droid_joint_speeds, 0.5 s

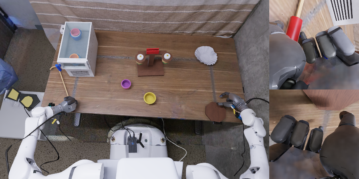R joints -88 -63 21 -80 0 8 23, 454 -555 48, 10 41 -91, -78 60 18, 54, tips -54 -133 234, -55 -198 235, -22 -142 136, 2 -144 130, 17 -149 127. L joints 86 72 -13 -87 121 -21 50, 435 504 16, 68 39 -62, 46 -89 -5, 46, tips -76 142 216, -75 196 217, -40 149 120, -16 154 117, 1 158 112. Camera 50 49 1221, 38 0 -93, 2 -100 1

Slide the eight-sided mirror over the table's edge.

[0.04, 0.05, -0.12, -0.02, -0.04, -0.04, -0.09, 0.44, 0.000, 0.000, 0.000, 0.000, 0.000, 0.000, 0.000, 0.000, 0.000, 0.000, 0.000, 0.000, 0.000, 0.000, 0.000, 0.00, 0.00, 0.00, 0.00, 0.00, 0.00, 0.00, 0.50, 0.000, 0.000, 0.000, 0.000, 0.000, 0.000, 0.000, 0.000, 0.000, 0.000, 0.000, 0.000, 0.000, 0.000, 0.000]
